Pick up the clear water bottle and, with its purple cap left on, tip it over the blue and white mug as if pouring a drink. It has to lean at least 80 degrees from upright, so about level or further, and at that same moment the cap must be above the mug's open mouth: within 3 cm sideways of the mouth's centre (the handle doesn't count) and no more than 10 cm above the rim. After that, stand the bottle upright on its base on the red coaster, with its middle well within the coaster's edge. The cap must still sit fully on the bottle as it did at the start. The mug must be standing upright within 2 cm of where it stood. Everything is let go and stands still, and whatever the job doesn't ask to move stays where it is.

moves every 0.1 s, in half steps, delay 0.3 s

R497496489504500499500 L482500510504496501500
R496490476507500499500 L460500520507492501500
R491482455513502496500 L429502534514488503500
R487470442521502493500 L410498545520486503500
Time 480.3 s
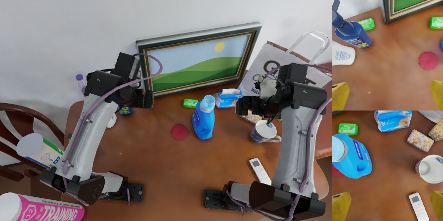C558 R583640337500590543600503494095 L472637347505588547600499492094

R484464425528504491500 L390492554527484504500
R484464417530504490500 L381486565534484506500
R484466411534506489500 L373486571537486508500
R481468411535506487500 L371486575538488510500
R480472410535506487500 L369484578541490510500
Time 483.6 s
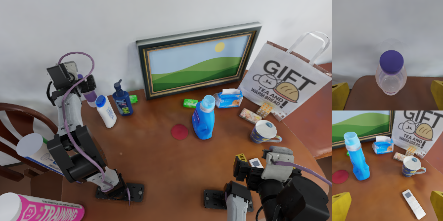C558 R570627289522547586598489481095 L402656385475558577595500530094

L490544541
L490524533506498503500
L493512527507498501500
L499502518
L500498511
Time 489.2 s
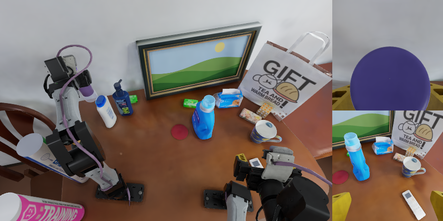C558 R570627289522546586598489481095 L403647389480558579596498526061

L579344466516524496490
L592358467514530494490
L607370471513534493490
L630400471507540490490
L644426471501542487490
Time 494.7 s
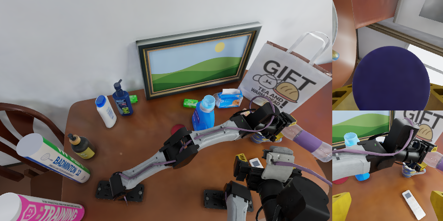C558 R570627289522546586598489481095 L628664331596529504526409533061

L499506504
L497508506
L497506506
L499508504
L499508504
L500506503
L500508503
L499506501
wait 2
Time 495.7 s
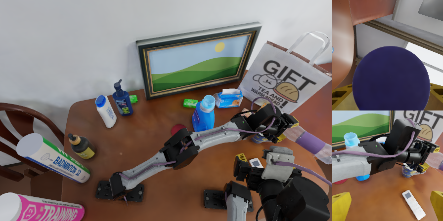C558 R570627289522546586598489481095 L629663330596528503526409534061

hold
L490496499507502504490
L482492499513504507490
L463482497524510513490
L446458497535512515490
L425424499548518517490
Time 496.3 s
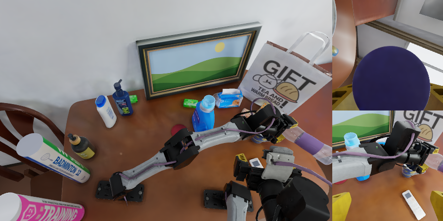C558 R570627289522546586598489481095 L629667329595531502528410533061

L412392500555522515490
L401380500561524515490
L393392497564526518490
L380418493562526525490
L373440495561524530490
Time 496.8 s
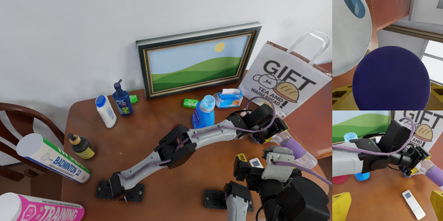C558 R570627289522546586598489481095 L619669329590544502544411513061

L359450497558524532490
L350450500555524532490
L343444502552524530490
L339442500550522527490
L336448498545522525490
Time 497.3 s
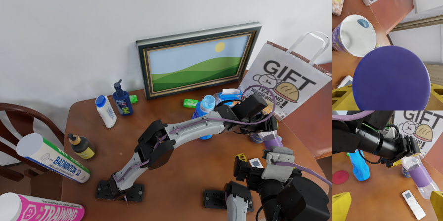C558 R570627289522546586598489481095 L595656329582557506557422473061

L333454495542522525490
L333464498540520525490
L332470499538518524490
L330480503538518524490
L333486506540518523490
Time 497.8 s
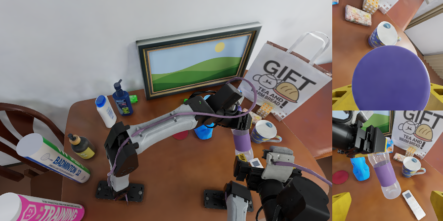C558 R570627289522546586598489481094 L569648330575564513561439450061

L343500519545516523490
L354512530548516523490
L380532547554516520490
L404544562558516518490
L441550560559518514490
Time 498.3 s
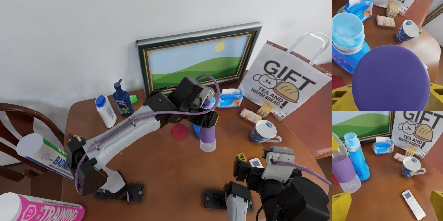C558 R570627289522546586598489481094 L538644335569567526564460434061

L469546554559520508490
L490532538552518504490
L499518527545516500490
L503498520535510496490
L501490516527506496490
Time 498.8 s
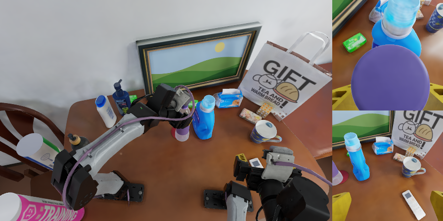C558 R570627289522546586598489481094 L521662345563567540562488422061

L500480511520504494490
L499476507516502496490
L497478503511502497490
L496480501510502499490
L494482500508502500490
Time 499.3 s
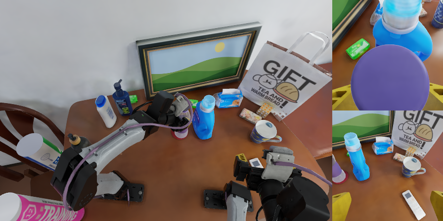C558 R570627289522546586598489481094 L522666348565561544558496419061

L493484499508502500490
L493486499
L496492499
hold
hold
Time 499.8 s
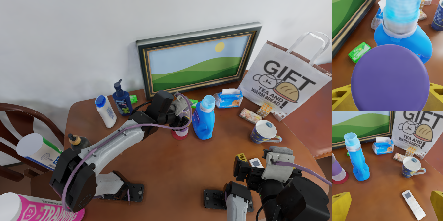C558 R570627289522546586598489481094 L521663348566559546557499418061

hold
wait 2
L497514503
L494526506
L497530506
L501528504
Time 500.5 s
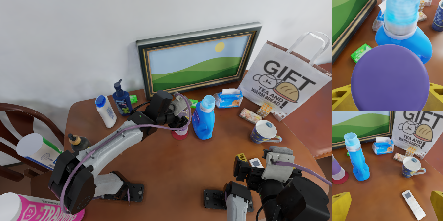C558 R570627289522546586598489481094 L521663348566559547557500418061

L507518504
L507518504
L507518504
L506518503
L506514503
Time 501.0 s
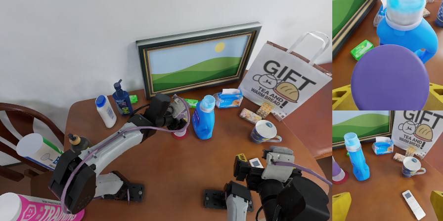C558 R570627289522546586598489481094 L520668348566559547558501419061

L504510501
L504508501
L504508501
L504508499
L504506499
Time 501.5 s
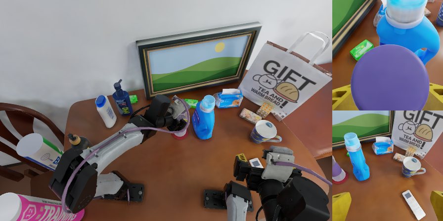C558 R570627289522546586598489481094 L520669348566558548558501419061

hold
hold
hold
L501502499497500500534
L501502499497500500534
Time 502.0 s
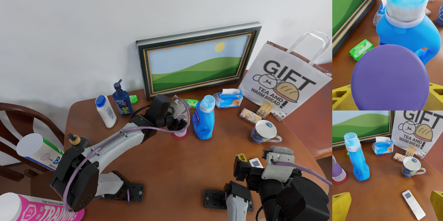C558 R570627289522546586598489481094 L520670349566559547558500418061

L501502499497500500529
L497506497
L494508497
L496506499
L494506497
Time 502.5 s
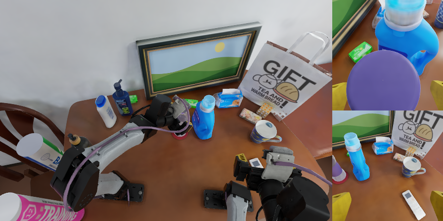C558 R570627289522546586598489481094 L521669349567557547557500418093

L486486492
L479464487
L467428479
L458398472
L457400466
L460418463
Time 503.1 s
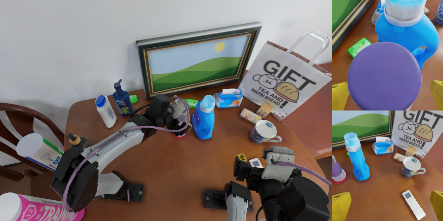C558 R570627289522546586598489481094 L519668348566560546558499418093

L469454466497504506500
L473476470493504507500
L480490477496504507500
L487494484
L493492487
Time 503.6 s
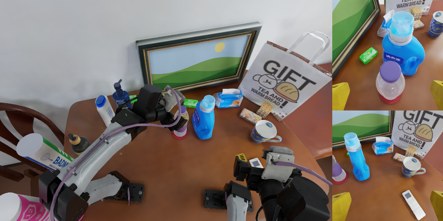C558 R570627289522546586598489481094 L513650345567557548559500419093

L494490492
L496488493
L497486494
L499486496
L499490499
